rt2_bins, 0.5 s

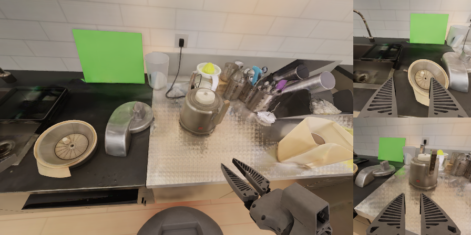R 362 -120 159, 86 27 -43, 30 -95 0, 39. L 391 536 203, 83 6 -55, 7 -100 0, 88. Camera 230 94 563, 64 -11 -76, -8 -99 7

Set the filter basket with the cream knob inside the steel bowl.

1 128 128 128 128 128 128 170 128 128 128 128 128 128 64
